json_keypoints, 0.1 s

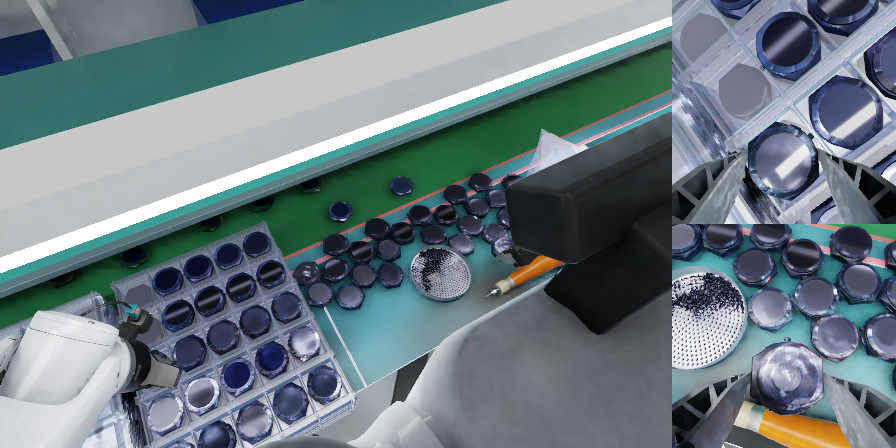R 228 -319 66, 40 11 -91, 26 -97 0, 54. L 311 349 91, 29 -4 -96, -62 -77 -16, 54. Camera 21 171 727, 51 -27 -82, -46 -89 0
{"right": {"points": [179.9, -331.9, 175.5, 218.7, -283.3, 66.4, 237.9, -354.8, 66.5]}, "left": {"points": [276.0, 353.7, 205.3, 288.1, 321.0, 84.7, 333.5, 377.7, 96.3]}}

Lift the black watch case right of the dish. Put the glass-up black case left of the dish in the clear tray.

{"right": {"points": [179.9, -331.8, 175.7, 223.9, -302.6, 66.6, 232.7, -335.2, 66.7]}, "left": {"points": [276.0, 351.6, 202.3, 300.0, 331.2, 85.4, 320.3, 356.3, 89.7]}}
